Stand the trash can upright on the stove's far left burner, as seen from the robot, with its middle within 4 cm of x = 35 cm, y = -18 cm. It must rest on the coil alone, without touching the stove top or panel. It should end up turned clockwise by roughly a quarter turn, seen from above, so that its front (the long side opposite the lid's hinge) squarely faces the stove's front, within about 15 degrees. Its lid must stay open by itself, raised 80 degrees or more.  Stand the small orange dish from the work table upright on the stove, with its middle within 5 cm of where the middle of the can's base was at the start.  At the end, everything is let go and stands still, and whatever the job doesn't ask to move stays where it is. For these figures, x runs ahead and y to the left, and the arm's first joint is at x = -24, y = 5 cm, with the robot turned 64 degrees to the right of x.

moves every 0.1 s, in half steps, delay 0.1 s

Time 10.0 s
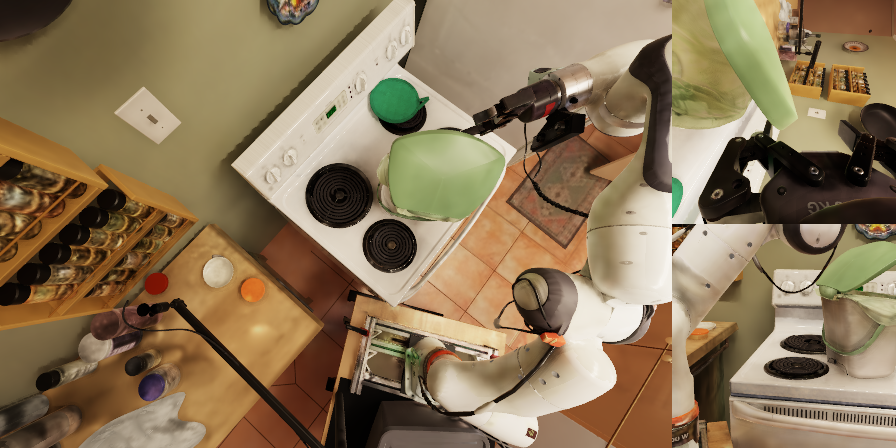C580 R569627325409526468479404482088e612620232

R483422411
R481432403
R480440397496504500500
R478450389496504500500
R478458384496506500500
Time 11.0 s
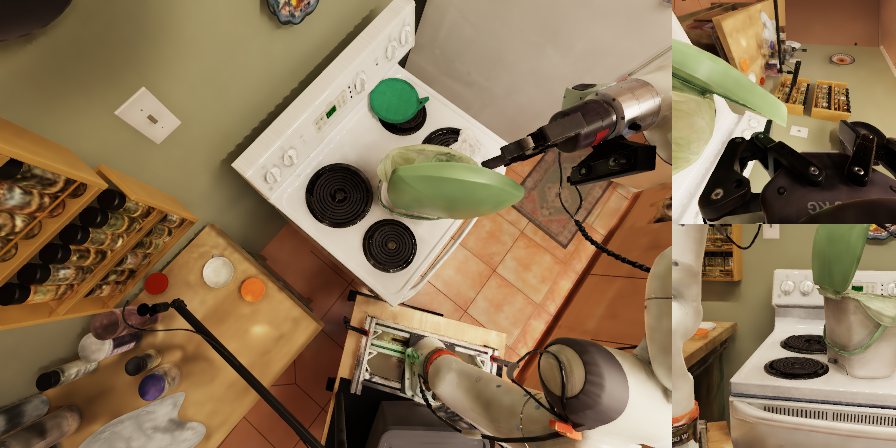C580 R565607294410526466478404484088e603598206

R485508417504508503500
R487512443504508503500
R492512464503506505500
R495514478503506505500
R496514484505506504500
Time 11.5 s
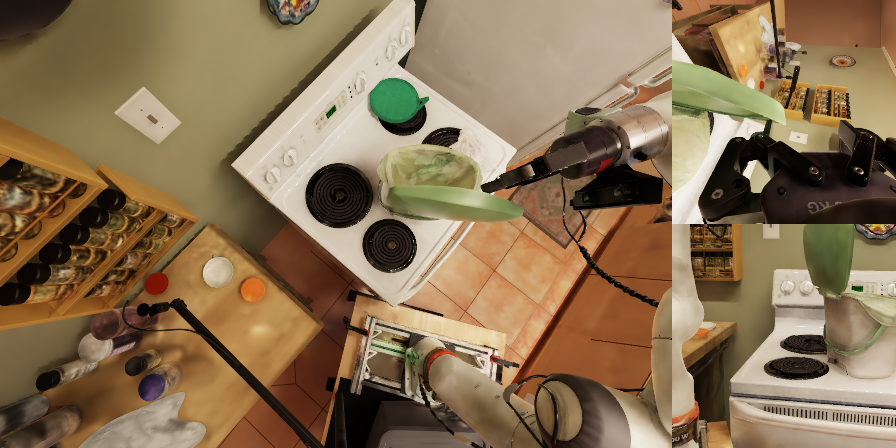C580 R564606285409526467478404485088e597593197

R499532498504504503500
R502548512505504502500
R507552555510500497500
R514556597514496492500
R522568625526484481500
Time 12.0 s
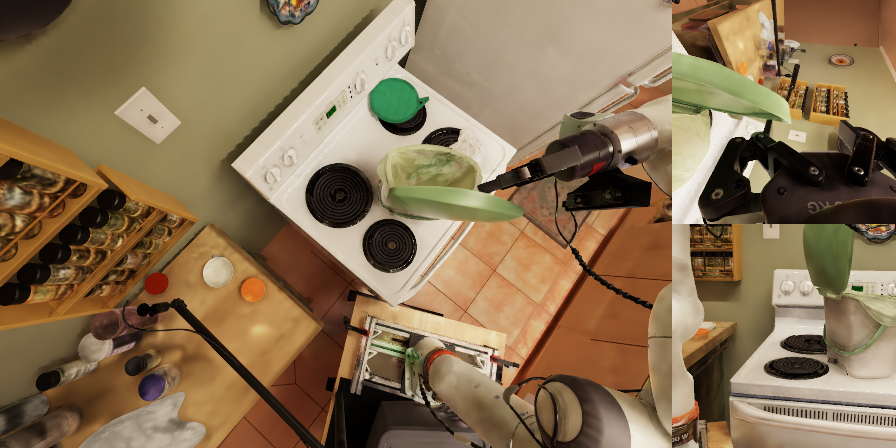C580 R565611290409527469478404481088e600596202

R528580640538474473500
R532590626547466465491
R533594612552462462491
R536594595556460460487
R534592588559460459494
